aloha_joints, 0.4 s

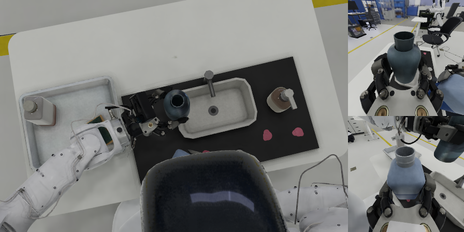R joints -67 -32 -4 -121 -64 31 -18, 202 -11 182, 60 78 -19, 80 -60 5, 73. L joints 59 -46 -27 -102 55 -19 14, 351 -21 260, 30 -95 -6, -95 -30 0, 73. Camera 160 20 1348, 15 -2 -99, -16 -99 0
[1.035, -0.797, -0.464, -1.780, 0.962, -0.335, 0.248, 0.61, -1.178, -0.552, -0.078, -2.104, -1.111, 0.541, -0.312, 0.61]

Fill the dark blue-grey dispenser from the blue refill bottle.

[1.035, -0.797, -0.464, -1.780, 0.962, -0.335, 0.248, 0.27, -1.185, -0.382, -0.106, -2.276, -1.182, 0.576, -0.296, 0.27]
